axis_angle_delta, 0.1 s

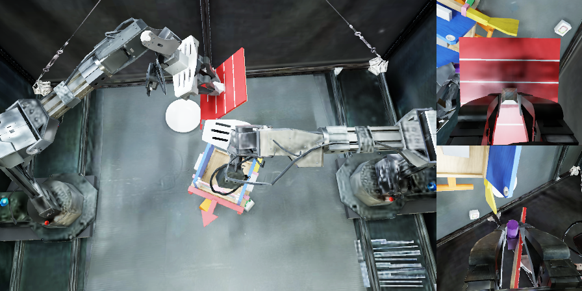R 117 -14 282, 43 38 -82, 10 89 46, 16. L 212 -16 316, -13 -57 -81, 99 -3 -13, 20. Camera -160 -4 981, 32 -1 -95, -7 -100 -1

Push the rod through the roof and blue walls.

right position: -1.5 0.4 0.6; rotation: 0.59 0.19 0.78 2.0; gripper: 0.0
left position: 0.6 0.3 -0.2; rotation: 0.18 -0.37 0.91 1.3; gripper: 0.0
